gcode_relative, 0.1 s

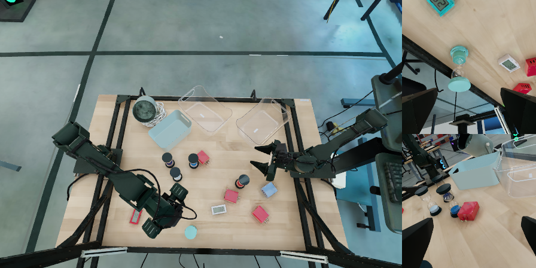R -4 -207 156, 32 92 -23, 86 -38 -34, 80. L -241 110 159, -26 -44 -86, 81 -58 6, 80. Camera -263 24 935, 41 0 -91, 2 -100 1

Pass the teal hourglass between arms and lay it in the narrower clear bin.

T2 G91 G1 X-3.0 Y-0.5 Z-1.8 A1.1 B0.2 C-0.7 S79.8
